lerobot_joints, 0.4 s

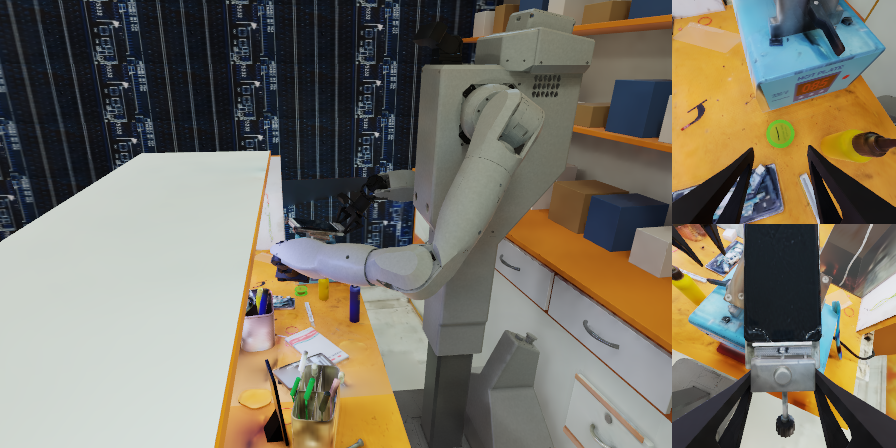R joints 42 -18 -18 131 8 -40 33, 336 -337 160, 67 16 -73, 39 -90 16, 62. L joints 34 23 -59 -77 0 11 64, 510 -94 78, -21 -68 -71, -96 29 0, 57. Camera 531 1234 752, -10 -93 -34, -99 11 0
{"right_j1.pos": 41.6, "right_j2.pos": -18.2, "right_j3.pos": -17.6, "right_j4.pos": 130.7, "right_j5.pos": 7.7, "right_j6.pos": -40.3, "right_j7.pos": 33.1, "right_grip.pos": 69, "left_j1.pos": 34.0, "left_j2.pos": 22.8, "left_j3.pos": -59.1, "left_j4.pos": -76.5, "left_j5.pos": 0.3, "left_j6.pos": 11.3, "left_j7.pos": 63.7, "left_grip.pos": 64}

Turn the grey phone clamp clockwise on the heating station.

{"right_j1.pos": 40.8, "right_j2.pos": -10.6, "right_j3.pos": -16.8, "right_j4.pos": 132.1, "right_j5.pos": 10.0, "right_j6.pos": -43.4, "right_j7.pos": 31.1, "right_grip.pos": 63, "left_j1.pos": 34.0, "left_j2.pos": 22.8, "left_j3.pos": -59.1, "left_j4.pos": -76.5, "left_j5.pos": 0.3, "left_j6.pos": 11.3, "left_j7.pos": 63.7, "left_grip.pos": 65}
